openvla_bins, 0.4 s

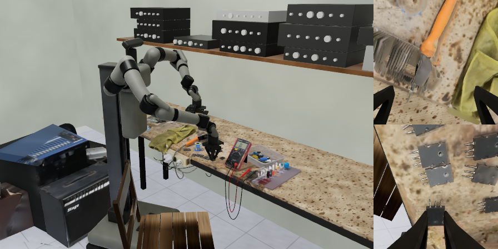R 140 181 1820, 1 93 36, 82 -21 54, 17. L 58 -23 2057, -2 94 35, -95 -13 30, 89. Camera 819, 0 -94 -34

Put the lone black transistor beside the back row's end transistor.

155 98 179 127 128 128 29 128 128 128 128 128 128 253
